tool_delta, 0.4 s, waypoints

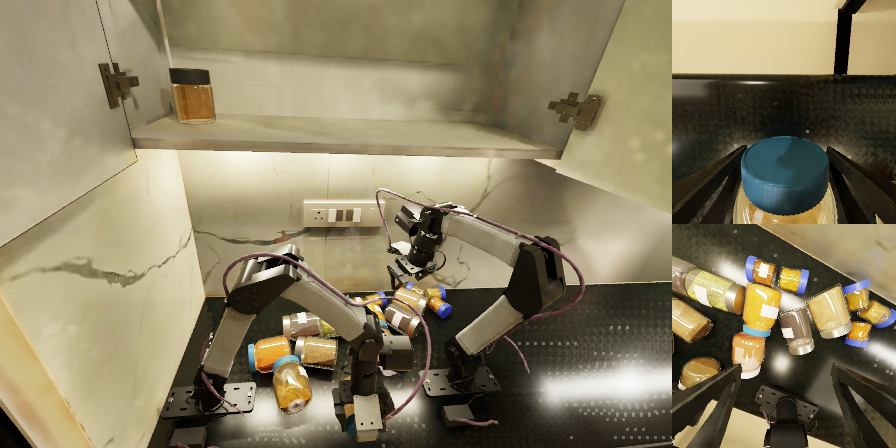R 237 544 690, -12 98 16, 84 1 54, 89. L 98 713 387, 3 95 -31, -99 -1 -10, 78. Camera 758, 3 47 88, 100 -6 0

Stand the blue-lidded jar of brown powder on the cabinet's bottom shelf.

R508505491498505501501 L506501480500500501459
